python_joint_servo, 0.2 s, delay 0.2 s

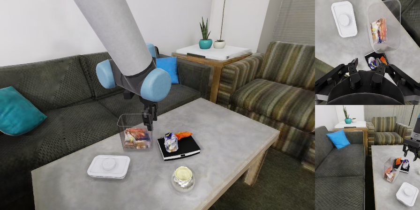R joints -186 -22 85 -157 -90 -124, 699 64 192, 7 -2 -100, 88 48 6, 60. Camera 309 -323 569, 65 59 -47, 66 -75 -2
arm.servo_j([-3.239, -0.384, 1.484, -2.743, -1.579, -2.168])
arm.gripper.move(0.060)

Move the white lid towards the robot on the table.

arm.servo_j([-3.186, -0.421, 1.738, -2.886, -1.574, -2.289])
arm.gripper.move(0.068)
